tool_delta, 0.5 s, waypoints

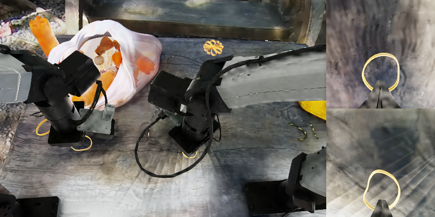R 85 535 217, 0 100 0, 74 0 67, 0. L -191 533 230, 0 100 -1, 8 0 -100, 0. Camera 566, 3 86 51, 100 -4 0

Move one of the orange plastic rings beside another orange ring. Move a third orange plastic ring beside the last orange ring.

R499500518499500498500 L498501519499499497500
